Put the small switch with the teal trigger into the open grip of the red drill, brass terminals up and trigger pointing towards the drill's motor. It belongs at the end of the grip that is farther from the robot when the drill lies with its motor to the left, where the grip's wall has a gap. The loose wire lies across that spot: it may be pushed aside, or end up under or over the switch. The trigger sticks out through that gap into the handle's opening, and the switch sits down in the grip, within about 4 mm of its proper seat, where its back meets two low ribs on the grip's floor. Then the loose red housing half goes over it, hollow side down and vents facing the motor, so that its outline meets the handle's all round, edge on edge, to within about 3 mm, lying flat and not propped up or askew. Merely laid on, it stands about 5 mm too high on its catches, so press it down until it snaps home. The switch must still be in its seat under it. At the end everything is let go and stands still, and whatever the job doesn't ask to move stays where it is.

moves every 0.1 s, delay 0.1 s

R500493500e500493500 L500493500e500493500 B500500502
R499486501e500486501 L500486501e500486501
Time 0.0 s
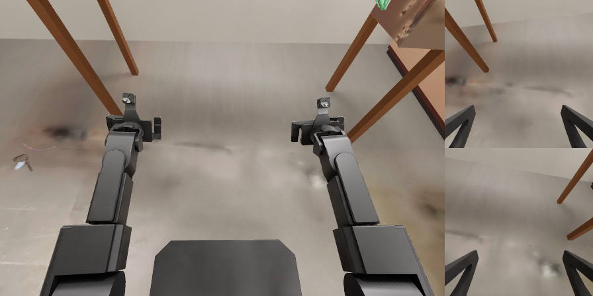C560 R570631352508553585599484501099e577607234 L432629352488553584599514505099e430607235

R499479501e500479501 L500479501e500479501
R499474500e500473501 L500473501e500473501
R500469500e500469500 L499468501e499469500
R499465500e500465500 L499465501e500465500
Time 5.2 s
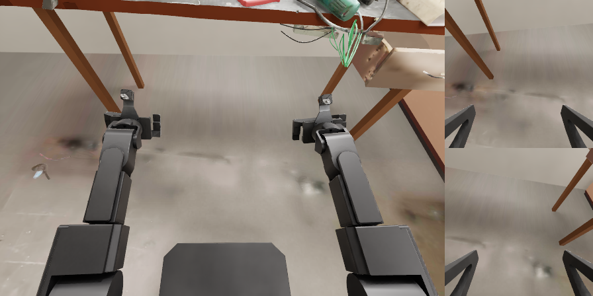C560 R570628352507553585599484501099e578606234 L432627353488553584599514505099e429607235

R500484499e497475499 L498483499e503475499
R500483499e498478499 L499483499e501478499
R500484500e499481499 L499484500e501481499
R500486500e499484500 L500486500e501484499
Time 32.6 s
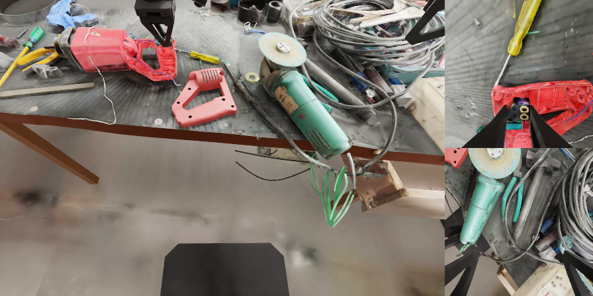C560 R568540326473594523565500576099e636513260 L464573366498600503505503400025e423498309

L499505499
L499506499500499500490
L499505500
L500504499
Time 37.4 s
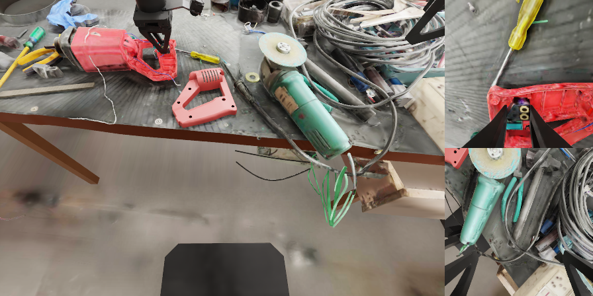C560 R568540326473594523565500576099e636513260 L461577366499600504507504400025e421501309

hold
hold
L500500499500500501514
L500500499500500501511
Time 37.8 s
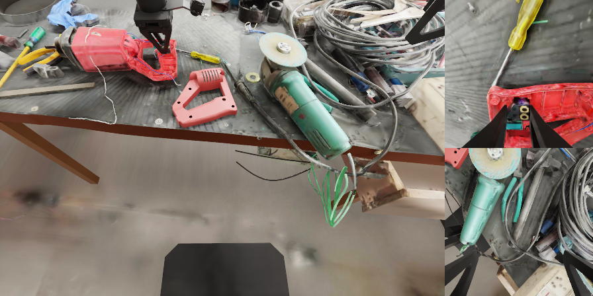C560 R568540326473594523565500576099e636513260 L461577366499600505507505400026e421501309

L501500499500501500507
hold
L499498500
L499498500
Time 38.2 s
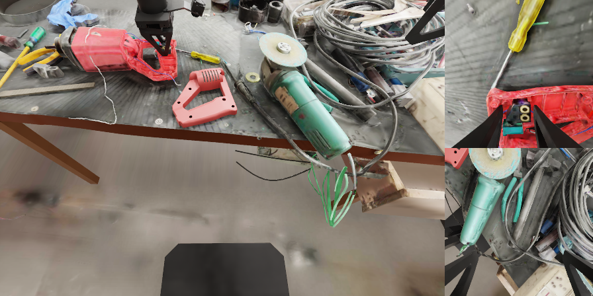C560 R568540326473594523565500576099e636513260 L462578366499600505507505400035e421501309

L499498500
L499498501
L499498500
L499498501
hold
L499495500
L499492501
L501488501
L501485502
L500479501
L500475501
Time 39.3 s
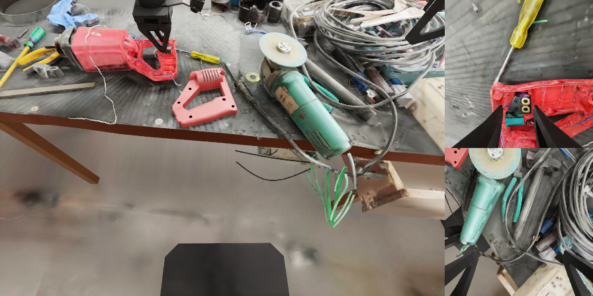C560 R568540326473594523565500576099e636513260 L461575366498600505507505400035e421499308

L504473496500498499500
L509475490500497499500
L516486477500496498500
L518495468499493497500
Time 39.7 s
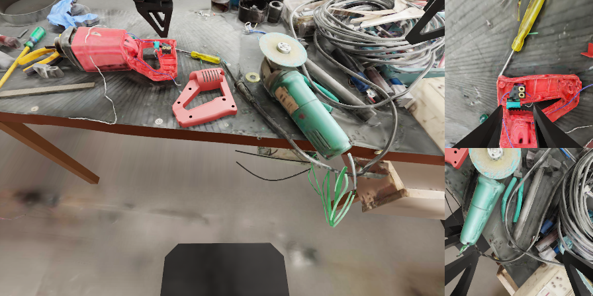C560 R568540326473594523565500576099e636513260 L465565364500600506511506401035e420494306

L518501463498495498500
L520500463498496498500
L521498463498496497500
L520498463499496497500
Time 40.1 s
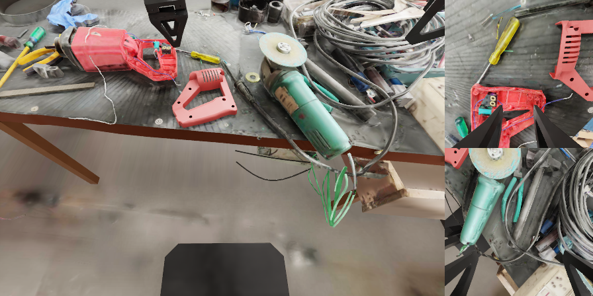C560 R568540326473594523565500576099e636513260 L474565352503600506525505403035e415491303

L512498475499498498500
L514498474498498498500
L517496472499493497500
L522495464499495497500
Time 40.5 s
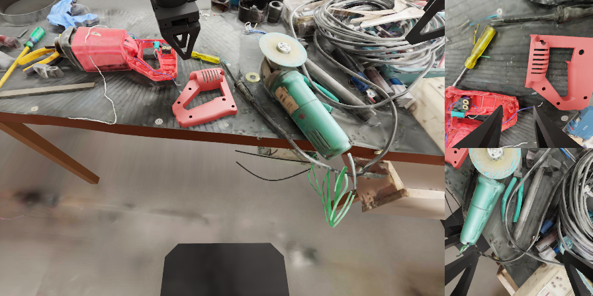C560 R568540326473594523565500576099e636513260 L478565344505600506533504406035e414489302

L515495474499499497500
L515495475500498497500
L518495473500493497500
L522494466499497497500
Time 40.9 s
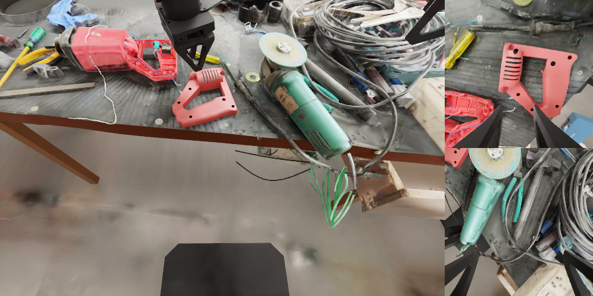C560 R568540326473594523565500576099e636513260 L484565334508599506542503409035e414488301

L515495477
L514499481499500498500
L513501483500497498500
L513503480499499499500
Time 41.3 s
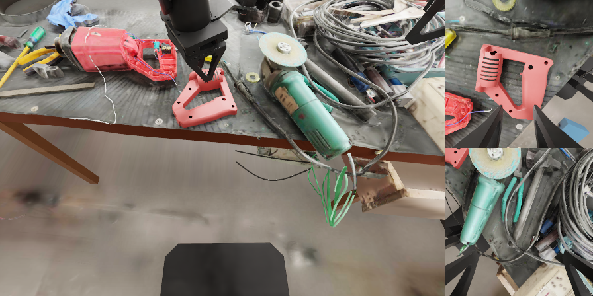C560 R568540326473594523565500576099e636513260 L489564327511599507548501412035e415487301

L510502484
L507504491
L504508495
L503510495
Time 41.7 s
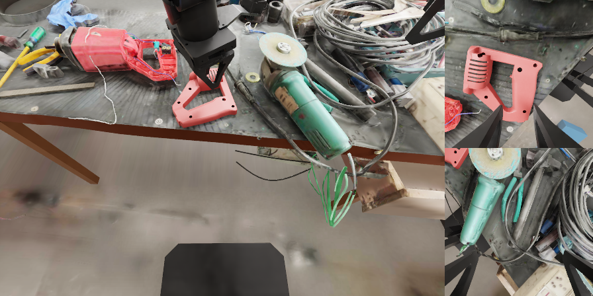C560 R568540326473594523565500576099e636513260 L491565324512599508549501413035e416487302

L502511494
L502510495
L501511495
L500512495
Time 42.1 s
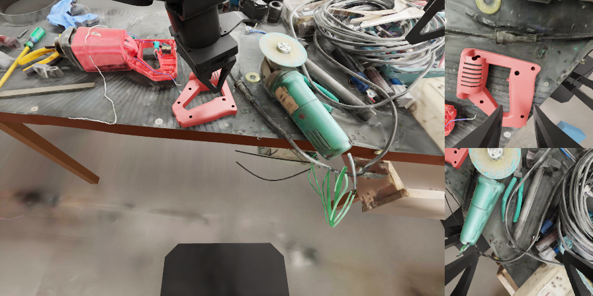C560 R568540326473594523565500576099e636513260 L492567323513599507549500413035e417489303

L499510495
L500506495
L500504496
L500504496
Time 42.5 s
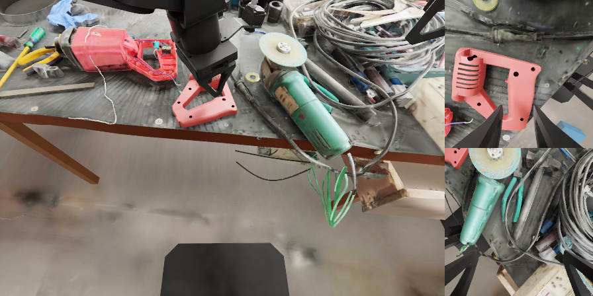C560 R568540326473594523565500576099e636513260 L492569323512599507549500413035e417490304

L500504496
L500504496
L500503497
L500502498
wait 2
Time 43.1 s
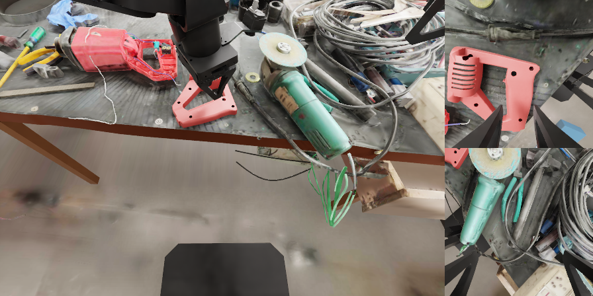C560 R568540326473594523565500576099e636513260 L492570322512599506549499413035e417490304

hold
L500503499500500500532
L500506499500500499532
L500507499500500500519
L499506499
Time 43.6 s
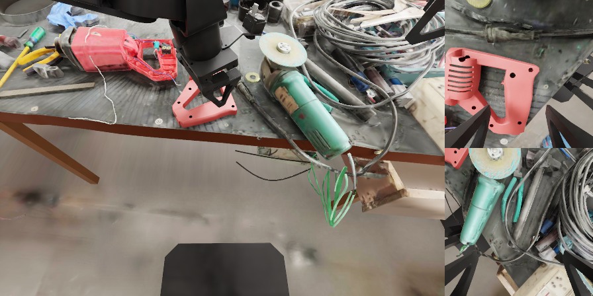C560 R568540326473594523565500576099e636513260 L493572322512599506548499413065e418491304

L500505500500501500500
L500506500
L499505501
L499504502
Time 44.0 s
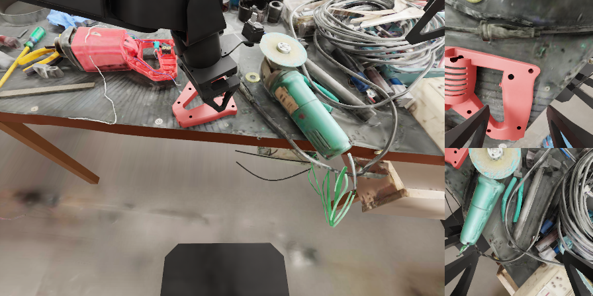C560 R568540326473594523565500576099e636513260 L492574322512599505548499412066e418492305

L500505502
L500507502
L500506502
L500505503
